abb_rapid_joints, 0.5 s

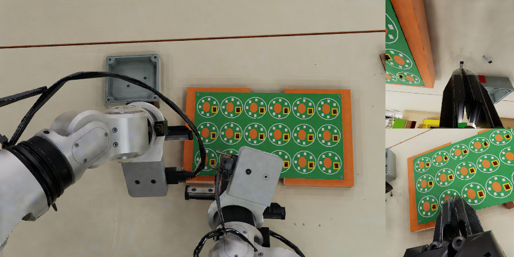R joints -22 0 33 -20 52 51 -73, 288 -13 38, 77 -2 -64, -3 -100 -1, 1. L joints -92 46 -103 19 33 -27 -39, 350 97 27, 32 -5 -94, -2 100 -6, 2. Camera 163 -12 690, 26 9 -96, 1 -100 -8
T_ROB_R: MoveAbsJ [-21.6,-0.2,32.5,-20.3,52.4,50.9,-72.9], vmax, fine, tool0;
T_ROB_R: g_MoveTo 1.4;
T_ROB_L: MoveAbsJ [-92.0,45.8,-103.0,18.6,32.7,-26.9,-38.7], vmax, fine, tool0;
T_ROB_L: g_MoveTo 1.6;

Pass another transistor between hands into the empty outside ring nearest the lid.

T_ROB_R: MoveAbsJ [-21.3,-0.8,33.2,-19.2,51.3,49.6,-71.6], vmax, fine, tool0;
T_ROB_R: g_MoveTo 8.4;
T_ROB_L: MoveAbsJ [-89.3,57.4,-94.3,0.1,21.1,-6.4,-42.1], vmax, fine, tool0;
T_ROB_L: g_MoveTo 0.0;
